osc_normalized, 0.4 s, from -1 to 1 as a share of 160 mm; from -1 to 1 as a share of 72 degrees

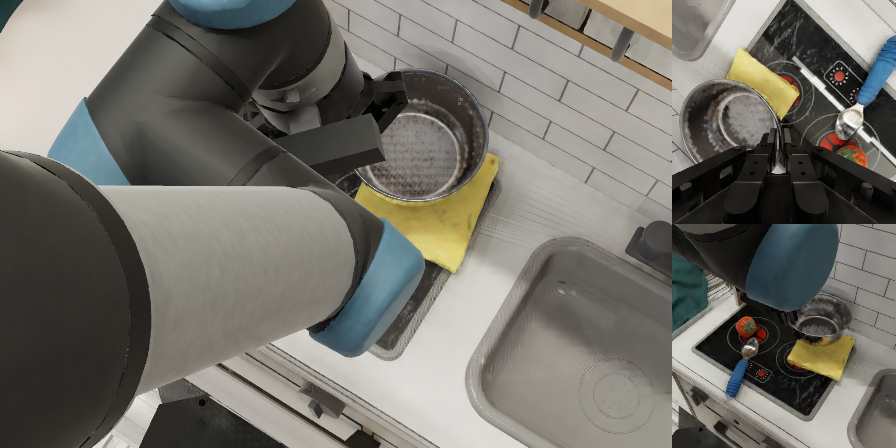R 384 52 138, 16 -18 -97, -65 72 -24, 6. Camera 74 -132 962, 28 18 -94, 53 -85 0

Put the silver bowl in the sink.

[-0.019, -0.074, -0.004, 0.000, 0.000, -0.005, 1.00]
